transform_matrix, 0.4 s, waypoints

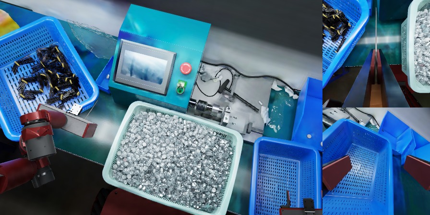R 394 -424 168, 79 -1 -61, 28 -88 37, 92. L 376 327 203, 31 0 -95, -5 -100 -2, 3. Camera 173 -26 1096, 35 12 -93, 33 -94 0
right matrix: 0.543 0.279 0.792 0.394 0.467 -0.884 -0.008 -0.424 0.698 0.374 -0.611 0.168; gripper: 0.092
left matrix: 0.948 -0.054 0.313 0.376 -0.058 -0.998 0.003 0.327 0.312 -0.021 -0.950 0.203; gripper: 0.003

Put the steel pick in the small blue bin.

right matrix: 0.544 0.279 0.791 0.395 0.467 -0.884 -0.008 -0.424 0.698 0.374 -0.611 0.169
left matrix: 0.984 0.071 0.164 0.522 0.052 -0.992 0.119 0.368 0.171 -0.108 -0.979 0.200; gripper: 0.000
